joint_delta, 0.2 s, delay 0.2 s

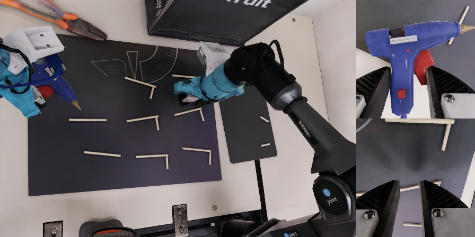R joints 16 108 -76 0 66 17, 329 -184 43, -5 -1 -100, 2 -100 1, 24. L joints -5 105 -72 -26 62 71, 342 175 61, 0 -39 -92, -88 -43 18, 45. Camera 153 195 720, 17 -44 -88, -9 -90 43

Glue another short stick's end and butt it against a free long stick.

R421453560493474288501 L557498501514528549455
